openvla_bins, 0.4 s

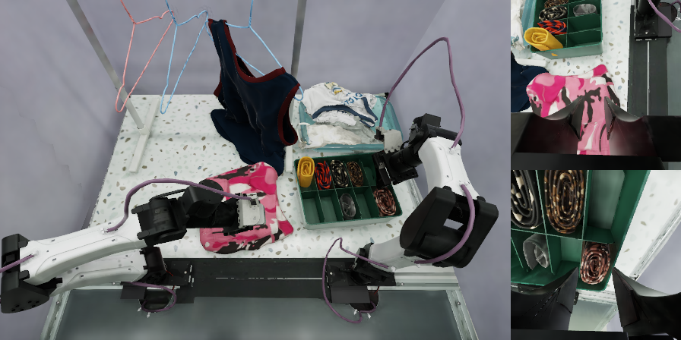R 411 37 815, -7 28 96, 96 -24 14, 52. L -3 125 675, 85 10 52, 9 94 -32, 30. Camera 854, 0 -48 -87

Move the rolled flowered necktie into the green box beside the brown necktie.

128 132 135 128 128 128 151 128 128 128 128 128 128 88
